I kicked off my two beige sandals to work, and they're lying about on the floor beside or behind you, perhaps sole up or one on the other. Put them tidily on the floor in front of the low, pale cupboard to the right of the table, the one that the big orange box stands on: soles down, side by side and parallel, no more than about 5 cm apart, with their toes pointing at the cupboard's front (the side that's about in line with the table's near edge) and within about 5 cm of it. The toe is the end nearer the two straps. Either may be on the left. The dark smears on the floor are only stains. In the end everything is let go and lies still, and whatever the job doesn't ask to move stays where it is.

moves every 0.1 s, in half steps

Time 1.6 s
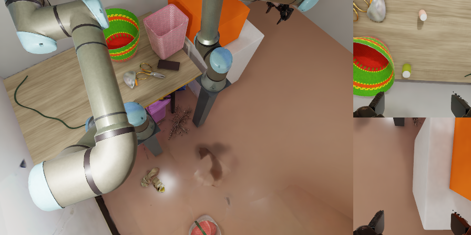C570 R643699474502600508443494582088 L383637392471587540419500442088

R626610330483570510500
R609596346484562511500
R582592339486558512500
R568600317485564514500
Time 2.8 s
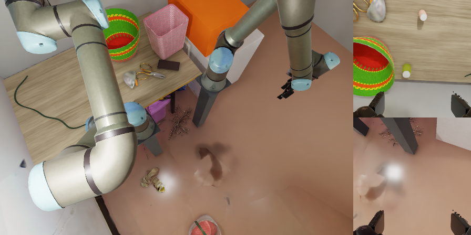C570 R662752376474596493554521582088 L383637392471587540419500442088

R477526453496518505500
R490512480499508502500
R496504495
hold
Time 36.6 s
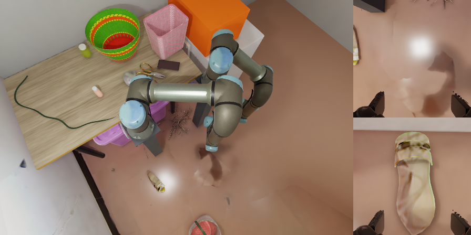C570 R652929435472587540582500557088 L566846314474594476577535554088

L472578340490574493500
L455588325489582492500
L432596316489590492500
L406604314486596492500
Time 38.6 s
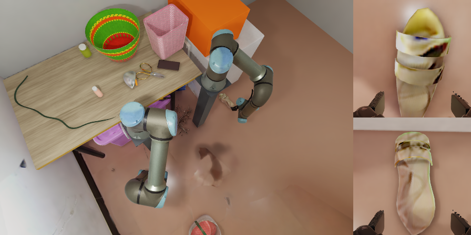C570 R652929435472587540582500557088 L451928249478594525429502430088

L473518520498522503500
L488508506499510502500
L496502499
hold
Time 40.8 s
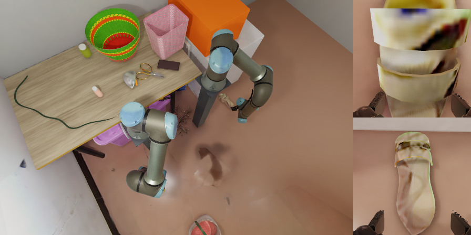C570 R652929435472587540582500557088 L446944254478594527425501434088

L499502504500500500491
L499498502500500500491
L499496502500500500486
L500494500500500500494
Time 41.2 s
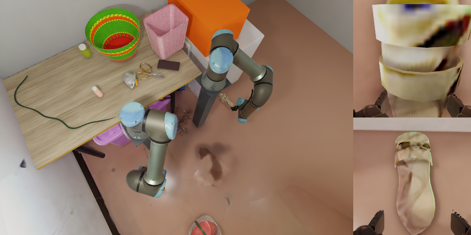C570 R652929435472587540582500557088 L446944254478594527425501434076

L500494497500500500488
L498494499500500500494
L498496499500500500486
L498496499500498500491
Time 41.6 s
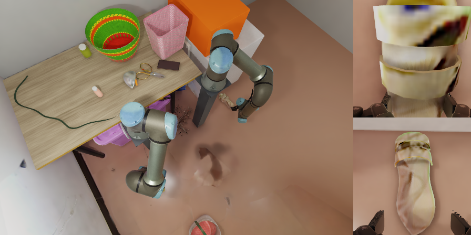C570 R652929435472587540582500557088 L446943254478594527425501434067

L500494497499498502460
L500494497499500502460
L500490497500500500460
L498486499
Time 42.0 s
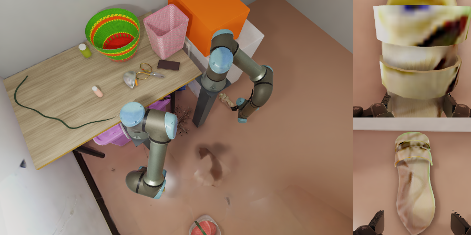C570 R652929435472587540582500557088 L446942254477594527425501434067

L500476500
L500472497
L500468497
L500468497
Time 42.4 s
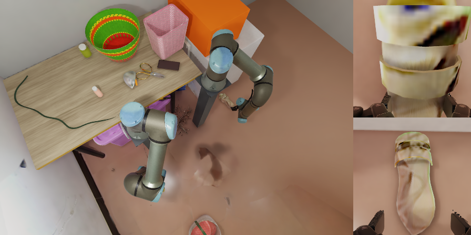C570 R652929435472587540582500557088 L446937254478594527425501434067

L501468498
L500468497
L500480497
L500490497
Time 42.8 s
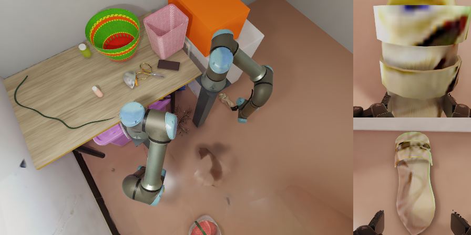C570 R652929435472587540582500557088 L446932254478594527425501434067

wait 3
L502498497500498500490
L512496491500488500490
L527492480501474498490
L543486469502460497490
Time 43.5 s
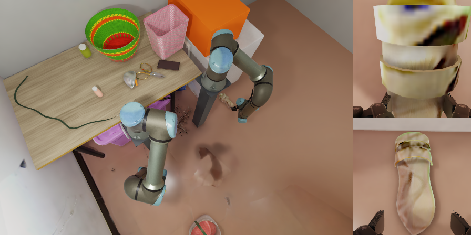C570 R652929435472587540582500557088 L449931252476594525432502427067

L561480461505448494490
L579474457505436494490
L599470454506424492490
L618466458508414493490
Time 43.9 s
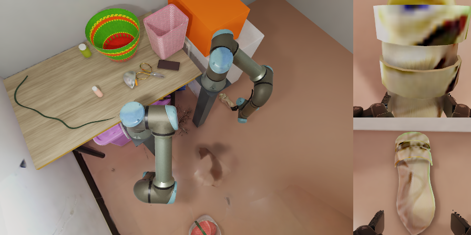C570 R652929435472587540582500557088 L464927244471594517468507406067

L636462464509406494490
L655458475509400494490
L670454489511394496490
L684452507511390496490
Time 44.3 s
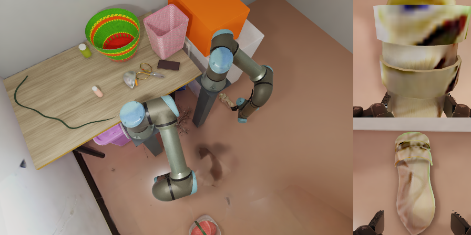C570 R652929435472587540582500557088 L493919240468595503531513406067

L695450529512386497490
L698448552513384500490
L700444576512384501490
L695444599510386503490
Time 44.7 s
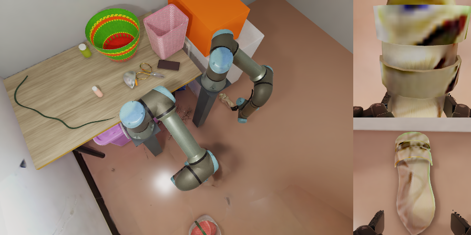C570 R652929435472587540582500557088 L529909251473595488586519453067

L684444621509388504490
L672444637508390506490
L654444651508394506490
L634446659507402508490
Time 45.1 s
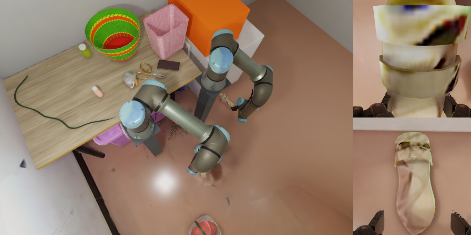C570 R652929435472587540582500557088 L556901272481596478597522512067

L614450662505408506490
L594456656502416507490
L575460645502426507490
L557464629501438506490
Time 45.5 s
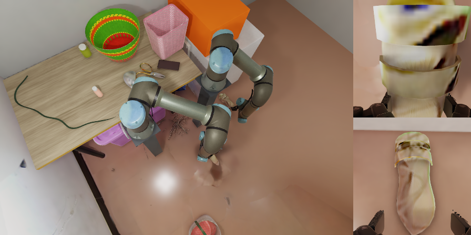C570 R652929435472587540582500557088 L576891304491596472572525564067

L542470608502450504490
L527478582500462503490
L516486549502478501490
L506494522500490500490
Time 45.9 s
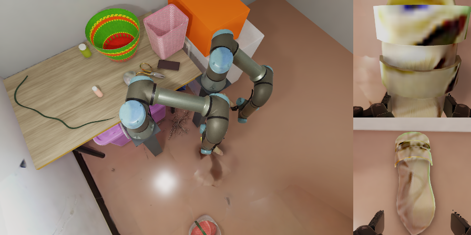C570 R652929435472587540582500557088 L581888317496596471556526579067

L502498504
hold
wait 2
R506498485498500499500
R514492443494498498500
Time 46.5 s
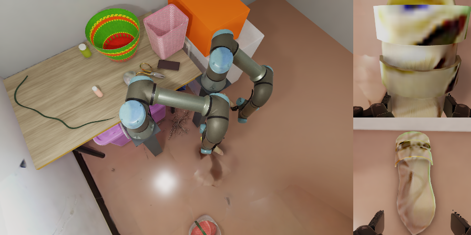C570 R652929435472587540582500557088 L581888317496596471556526579067

R525480379488494499500
R527464316484490501500
R515448265484488505500
R488432227484484511500
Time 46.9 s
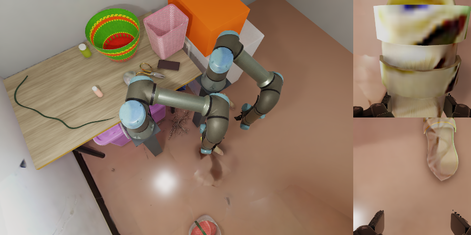C570 R655922400468590529578507562088 L581888317496596471555526579067

R452416201487482515500
R458442307492488511500
R433432308495488514500
R397414292499486519500
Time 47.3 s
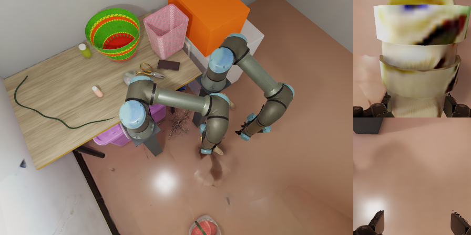C570 R645909359458588521571518568088 L581888317496596471555526579067

R407422317500488517500
R396420338503488517500
R369410344507486520500
R321380308512484524500
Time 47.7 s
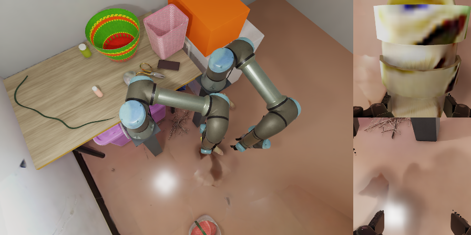C570 R622892325445581519562524575088 L581888317496596471555526579067

R339394354513488522500
R370418397513492517500
R418448439509496512500
R462478474
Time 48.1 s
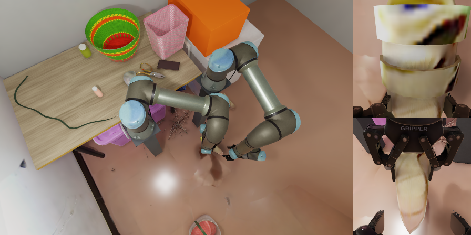C570 R602879308437574521556525579088 L581888317496596471555526579067

R489494494
hold
hold
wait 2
R482524504498500499500
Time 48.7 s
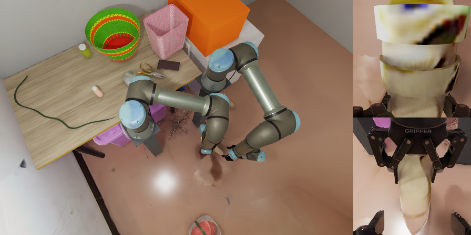C570 R600878308436574522556525579088 L581888317496596471555526579067

R447568515498500496500
R431586526
R452558522
R486518509
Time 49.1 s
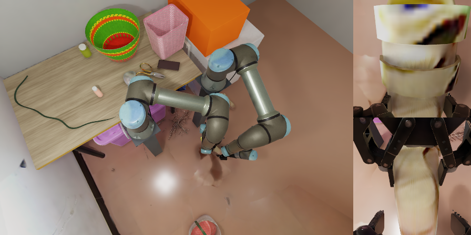C570 R592889310438575521556525579088 L581888317496596471555526579067

R498504503
R498502503
R498502503
R499502504
R500502503
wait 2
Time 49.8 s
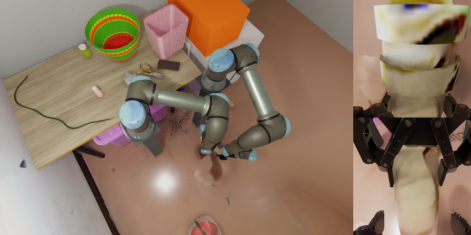C570 R591889310438575521556524579088 L581888317496596471555526579067

R500502500498500499460
R500500500498500499460
R500500500500500500460
R499500502502500501460
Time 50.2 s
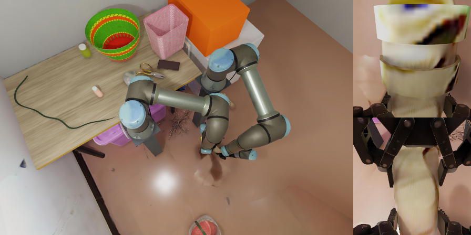C570 R591889310438575521556525579052 L581888317496596471555526579067

R500500500500500500460
R501500498498500499460
R501500498498500499460
R500500500500500500460
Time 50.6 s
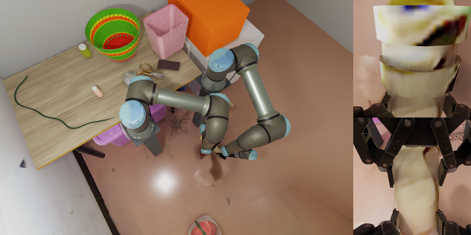C570 R591890310438575521556525579050 L581888317496596471555526579067

hold
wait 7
L500500500500500500521
L500500500500500500521
L500500500500500500521
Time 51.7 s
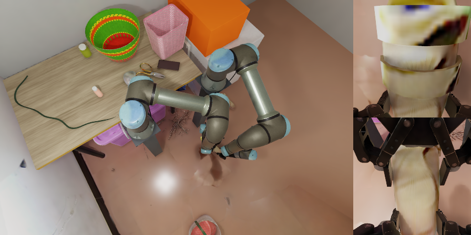C570 R591890310438575521556525579049 L581888317496596471555526579080

L500500500500500500514
hold
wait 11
L504470508
L507414525
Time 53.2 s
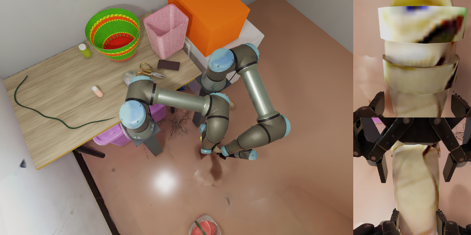C570 R591890310438575521556525579049 L580885318496596471555526579088

L508390533
L505426524
L504478508
hold
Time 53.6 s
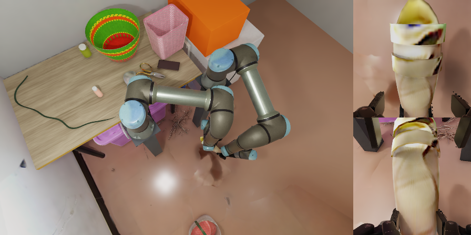C570 R591890310438575521556525579049 L581873322496596471555526579088

hold
hold
hold
R514508511498500499490
R549532541495504494490
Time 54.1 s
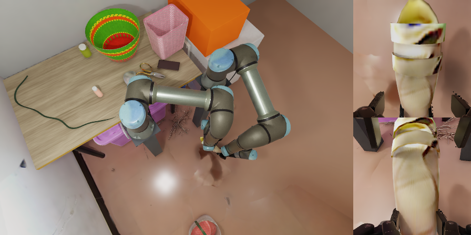C570 R593890311438576520556525579049 L581873322496596471555526579088

R595564590491508486490
R629592645489514477490
R648608694490516473490
R644614736494520471490
